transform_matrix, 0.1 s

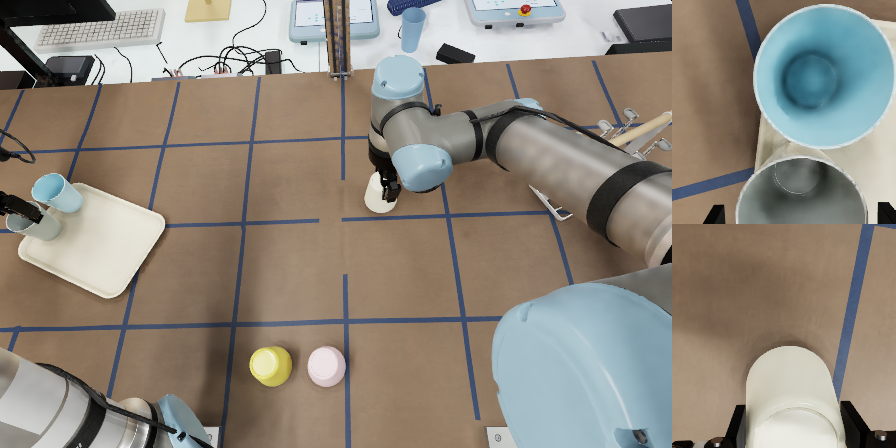R 603 -99 76, 0 0 -100, -98 -17 0, 61. L 554 716 85, 1 0 -100, -26 -97 0, 87. Camera 181 -22 795, 42 4 -91, -2 -100 -5
right matrix: 0.175 -0.985 0.002 0.603 -0.985 -0.175 0.000 -0.099 0.001 -0.002 -1.000 0.076; gripper: 0.061
left matrix: 0.966 -0.258 0.005 0.554 -0.258 -0.966 0.002 0.716 0.005 -0.003 -1.000 0.085; gripper: 0.087

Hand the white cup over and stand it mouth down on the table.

right matrix: 0.173 -0.985 -0.003 0.600 -0.985 -0.173 -0.003 -0.099 0.002 0.004 -1.000 0.068; gripper: 0.021
left matrix: 0.966 -0.258 0.003 0.553 -0.258 -0.966 0.000 0.715 0.003 -0.001 -1.000 0.069; gripper: 0.088
